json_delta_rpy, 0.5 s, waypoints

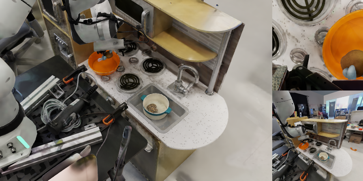R 572 242 159, 15 -1 -99, -79 60 -13, 88. Camera 7 -624 1136, 40 49 -77, 78 -63 0

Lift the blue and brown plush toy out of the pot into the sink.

{"arm": {"position": {"x": 10.1, "y": 6.1, "z": -30.4}, "rotation": {"roll": -7.9, "pitch": -3.0, "yaw": 4.6}}}
